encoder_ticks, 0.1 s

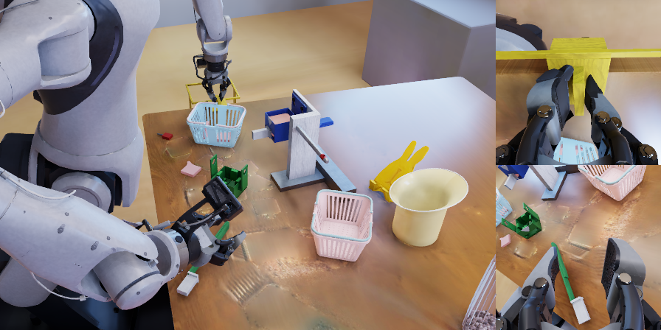R joints 1 20 -43 -111 -25 -36 -18, 274 -325 193, 62 70 -36, 58 -71 -39, 46. L joints 156 32 -90 -94 -135 12 4, 231 497 24, 0 1 -100, 98 22 0, 11. Camera 282 -989 822, 3 81 -59, 100 -3 0
2065,2270,1561,789,1768,1633,1841,46,3822,2411,1030,984,515,2181,2090,11

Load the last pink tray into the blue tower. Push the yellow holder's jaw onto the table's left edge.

2065,2270,1561,789,1768,1633,1841,45,3824,2415,1020,975,508,2179,2096,0
